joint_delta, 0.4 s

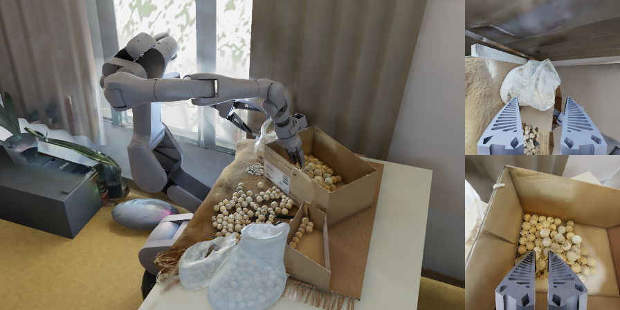R joints 18 1 -117 -64 110 -50 -1, 586 143 89, 26 27 -93, 85 -51 9, 32. L joints 154 -17 -14 -164 -97 20 25, 359 268 174, 93 1 -37, 37 -2 93, 119. Camera 880 -1466 1232, -28 78 -56, 94 34 0

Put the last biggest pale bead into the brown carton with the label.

R576455501433449468576499
